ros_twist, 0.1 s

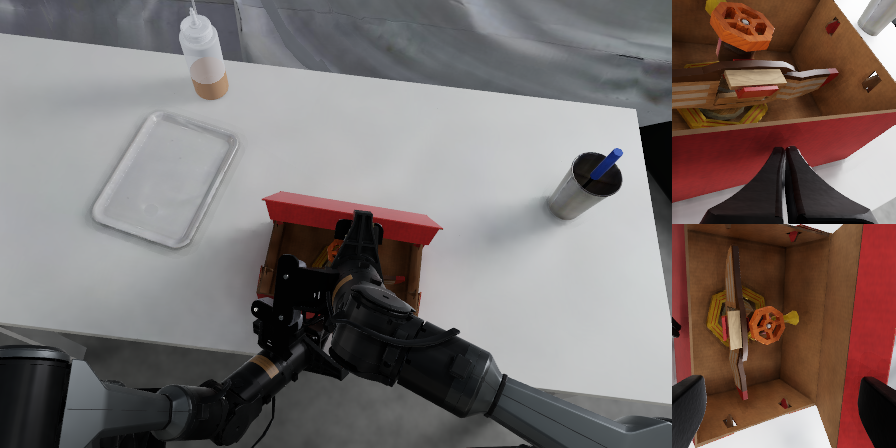R 222 2 236, 55 10 -83, 83 2 56, 86. L 186 16 82, 71 -52 -47, -37 -85 38, 0. Camera -2 14 851, 42 2 -91, 14 -99 5

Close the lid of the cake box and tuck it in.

right_twist: {linear: {x: -0.001, y: 0.006, z: -0.002}, angular: {x: 0.00, y: 0.00, z: 0.00}}
right_gripper: {position: 0.086}
left_twist: {linear: {x: 0.000, y: 0.000, z: 0.000}, angular: {x: 0.00, y: 0.00, z: 0.00}}
left_gripper: {position: 0.000}
